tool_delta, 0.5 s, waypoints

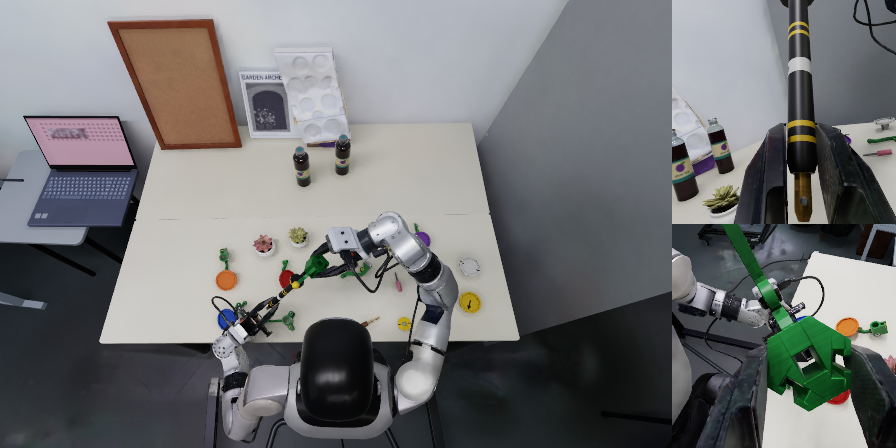R -34 690 243, -85 44 -29, -33 0 95, 40. L -155 873 206, 73 -44 52, 66 26 -70, 15. Camera 1030, 0 90 44, 100 -1 0

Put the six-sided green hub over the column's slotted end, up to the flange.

R500503501501501500460 L499499498501499499485
